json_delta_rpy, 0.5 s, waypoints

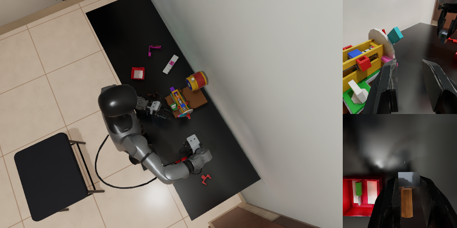R 255 -245 86, -3 34 -94, 100 4 -2, 22. L 219 -32 126, 68 -72 -13, -73 -69 0, 29. Camera 87 -322 1257, 12 25 -96, 90 -44 0

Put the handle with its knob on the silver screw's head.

{"right": {"position": {"x": 22.9, "y": 41.3, "z": 10.4}, "rotation": {"roll": 9.1, "pitch": -1.1, "yaw": 0.0}, "grip": 0.00}, "left": {"position": {"x": 0.1, "y": 0.1, "z": -0.1}}}
